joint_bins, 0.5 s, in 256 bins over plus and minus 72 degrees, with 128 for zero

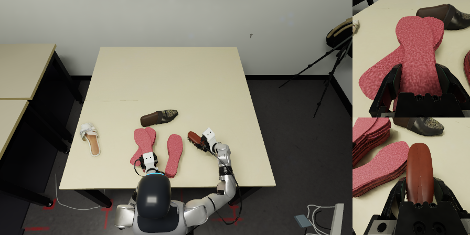R joints -48 -61 8 15 34 43 55, 375 -202 135, 59 57 -57, 69 -72 -1, 43. L joints -27 5 -24 -32 -35 54 71, 326 81 79, 90 23 -37, 24 -97 -3, 57. Camera -108 -47 1121, 55 -3 -84, -3 -100 2

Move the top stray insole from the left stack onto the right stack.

128 128 128 128 128 128 128 77 126 134 135 110 107 154 121 136
